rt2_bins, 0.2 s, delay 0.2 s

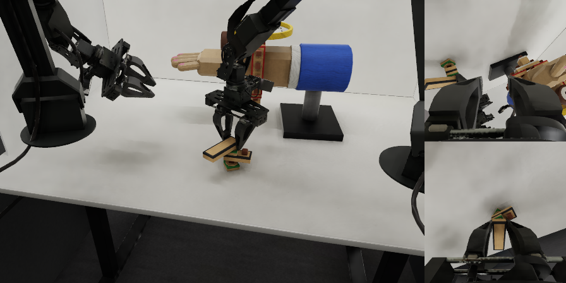R 216 18 75, 1 2 -100, -52 -85 -2, 31. L 244 224 178, 45 -63 -64, 88 18 44, 29. Camera -451 -73 476, 84 17 -52, 20 -98 0

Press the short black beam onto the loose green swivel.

0 127 128 127 128 128 128 255 128 128 128 128 128 128 140
